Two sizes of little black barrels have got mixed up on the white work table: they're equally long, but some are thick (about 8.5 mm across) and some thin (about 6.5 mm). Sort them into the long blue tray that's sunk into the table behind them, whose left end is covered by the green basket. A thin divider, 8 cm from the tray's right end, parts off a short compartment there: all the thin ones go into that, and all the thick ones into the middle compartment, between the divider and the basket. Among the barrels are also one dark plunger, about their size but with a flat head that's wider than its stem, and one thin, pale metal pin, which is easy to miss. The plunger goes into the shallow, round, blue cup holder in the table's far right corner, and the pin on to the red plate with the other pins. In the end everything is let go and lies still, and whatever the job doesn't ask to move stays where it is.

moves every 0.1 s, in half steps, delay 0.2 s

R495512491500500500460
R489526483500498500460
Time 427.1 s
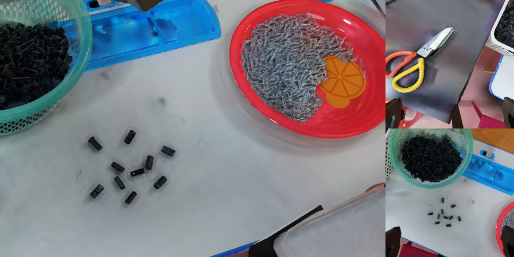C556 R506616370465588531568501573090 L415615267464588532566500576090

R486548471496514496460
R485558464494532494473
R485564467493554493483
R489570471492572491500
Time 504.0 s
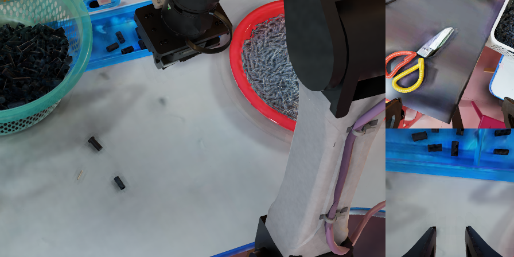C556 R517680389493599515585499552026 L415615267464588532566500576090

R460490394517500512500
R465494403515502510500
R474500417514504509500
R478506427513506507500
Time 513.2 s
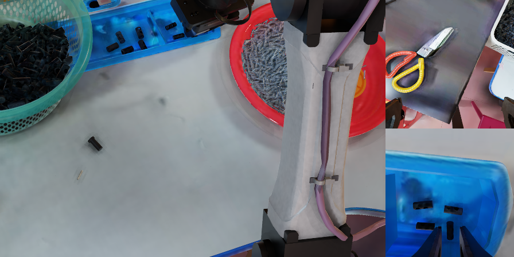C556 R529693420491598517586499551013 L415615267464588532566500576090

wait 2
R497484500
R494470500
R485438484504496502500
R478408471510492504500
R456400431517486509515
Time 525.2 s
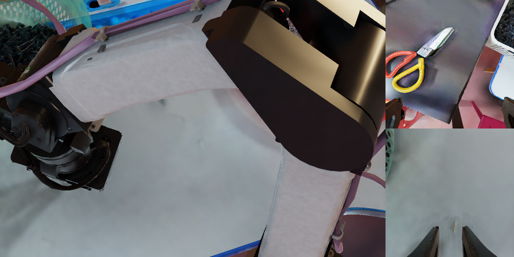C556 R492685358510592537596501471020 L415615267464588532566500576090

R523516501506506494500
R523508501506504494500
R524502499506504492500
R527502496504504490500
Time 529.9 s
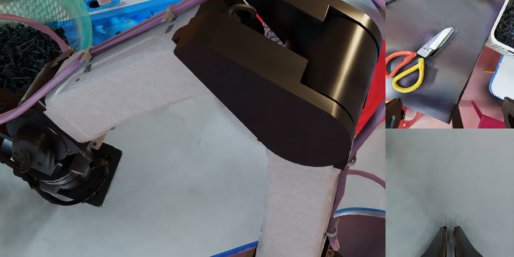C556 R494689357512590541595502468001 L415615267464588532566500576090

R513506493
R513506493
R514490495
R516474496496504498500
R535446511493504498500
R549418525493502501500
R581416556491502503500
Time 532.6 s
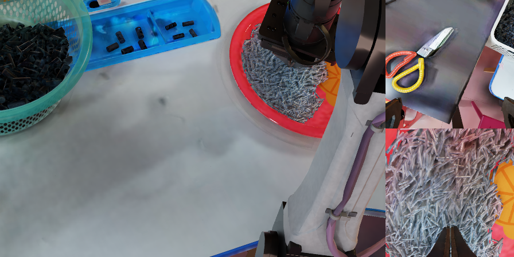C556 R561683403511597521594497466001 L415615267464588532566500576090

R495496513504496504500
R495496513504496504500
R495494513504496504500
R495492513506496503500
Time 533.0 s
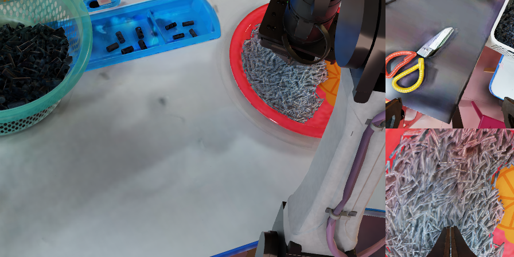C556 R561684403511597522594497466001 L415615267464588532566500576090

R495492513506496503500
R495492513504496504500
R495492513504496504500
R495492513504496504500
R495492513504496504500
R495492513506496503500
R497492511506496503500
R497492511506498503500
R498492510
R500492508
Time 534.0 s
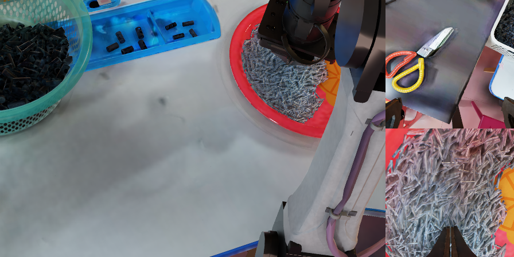C556 R560684403509597522594498467001 L415615267464588532566500576090

R501492510
R501492510
R501492510
R501492510
R501492510
R503492509
R501494507
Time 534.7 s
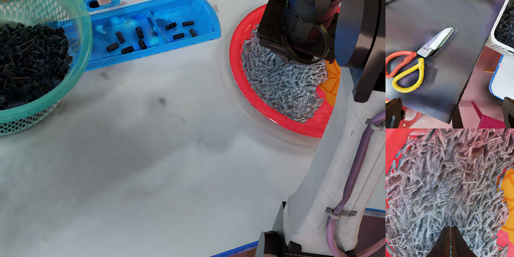C556 R560684404508597523595499468001 L415615267464588532566500576090

R501494507
R500494506
R500494506
R501494504
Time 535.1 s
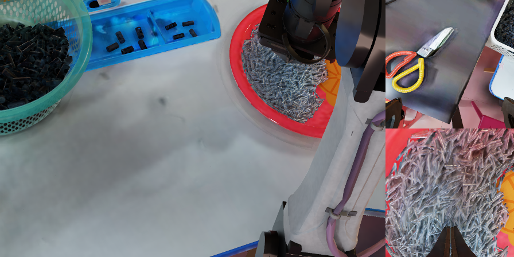C556 R560684404508597523595500468001 L415615267464588532566500576090

R501494504503500500514
R501494504503500500509
R501494504501500499506
R500494503
R500494503
R500494503
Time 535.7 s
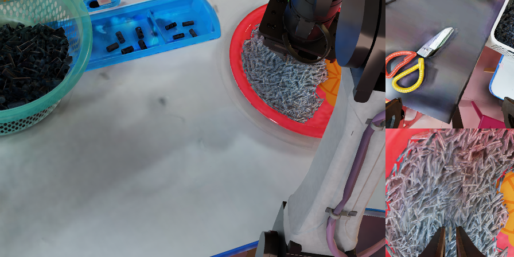C556 R560684404508597524595500467009 L415615267464588532566500576090

R500494503
R500482503
R499470501
R497442491
R498416480
R497396465500500500530
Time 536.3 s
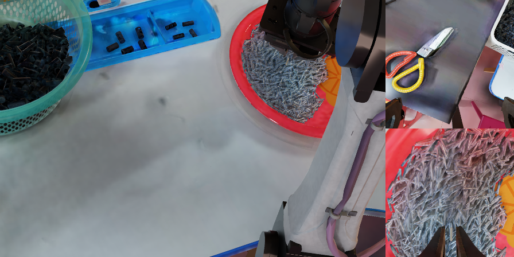C556 R560681405508597524595500467009 L415615267464588532566500576090

R495392449500500500530
R493416438497500500516
R492438431493500501500
R493460440492500500500
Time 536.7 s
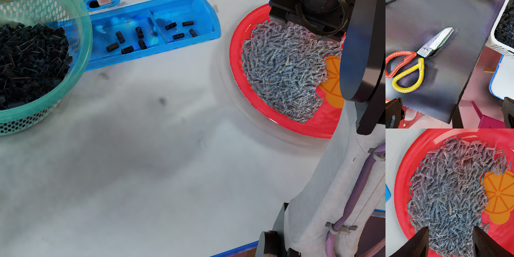C556 R560665402508596528595501468038 L415615267464588532566500576090

R493474452492500500500
R494486467
R498492477
R499492484
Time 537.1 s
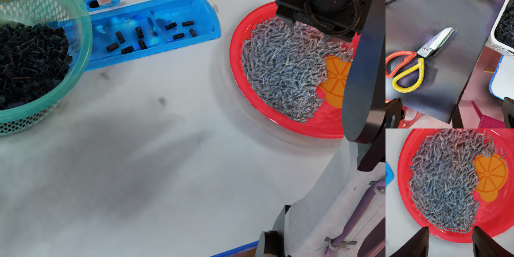C556 R559660395508597525595500467038 L415615267464588532566500576090

R499492490
R499492490
R499490493
R499490493
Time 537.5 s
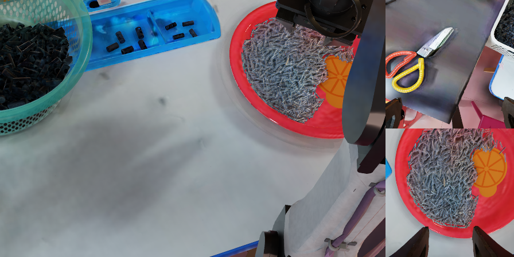C556 R559660394508597523595500467038 L415615267464588532566500576090

R499490493
R499490493
R499490493
R500492494
R500494494
R499496496
R499496496
R499496496
R499496496
R500496494
R500496494
R499498496
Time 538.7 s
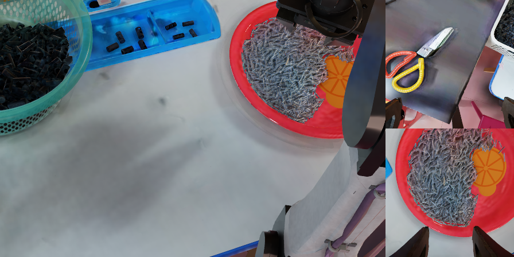C556 R559660394508597524595500467038 L415615267464588532566500576090

R499500496
R499502496
R499500496
hold
R499502496
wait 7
R500504497
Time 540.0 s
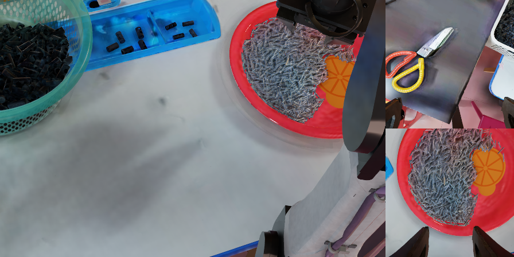C556 R559659394508597524595500468038 L415615267464588532566500576090

R500504497
hold
hold
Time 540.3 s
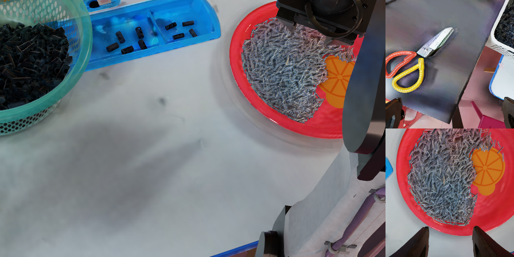C556 R559659394509597524595500467038 L415615267464588532566500576090

done
